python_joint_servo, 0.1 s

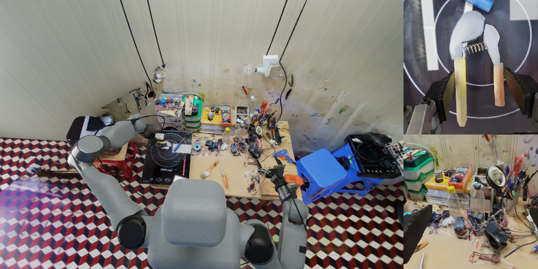R joints -100 63 73 132 41 -31 -26, 421 -334 325, 93 26 -27, 26 -97 -4, 100. L joints 133 46 -68 -75 -49 5 48, 562 286 136, 12 -24 -96, -99 -2 -12, 53. Camera -89 -25 1337, 53 4 -85, 7 -100 0
right.servo_j([-1.741, 1.101, 1.267, 2.303, 0.722, -0.548, -0.460])
right.gripper.move(0.100)
left.servo_j([2.323, 0.809, -1.192, -1.309, -0.847, 0.082, 0.835])
left.gripper.move(0.053)

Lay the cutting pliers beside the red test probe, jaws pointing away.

left.servo_j([2.289, 0.706, -1.231, -1.550, -1.045, 0.421, 0.610])
left.gripper.move(0.047)
